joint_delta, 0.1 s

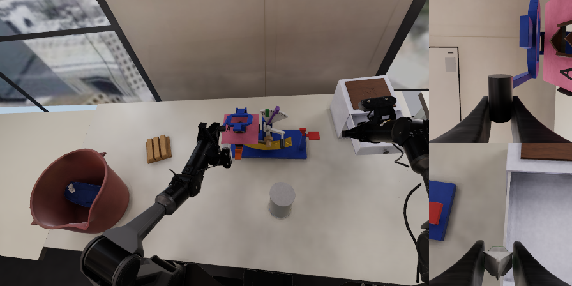R joints 0 97 -81 13 46 -15, 446 -277 204, 55 13 -83, 14 -99 -6, 21. L joints -21 82 -43 -15 -26 99, 421 165 261, 96 -23 -18, -18 0 -98, 18. Camera -6 1 892, 50 22 -84, 12 -98 -18

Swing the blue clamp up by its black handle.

R552490504467529561479 L505505463493510515482
